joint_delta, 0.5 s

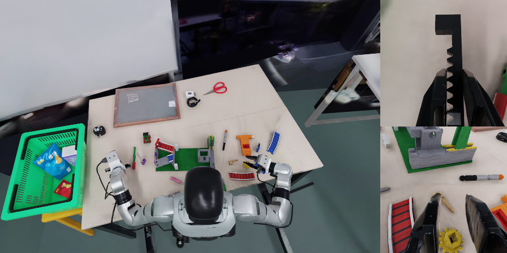R joints 2 -45 -17 11 25 -9 80, 248 -217 95, 46 81 -36, 89 -42 19, 26. L joints 2 47 41 -8 -47 69 7, 260 413 64, 67 34 -66, 44 -90 0, 14. Camera -153 31 1095, 51 2 -86, -1 -100 -2

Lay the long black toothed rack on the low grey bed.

R385472569518512181594499 L412585370558630199348486
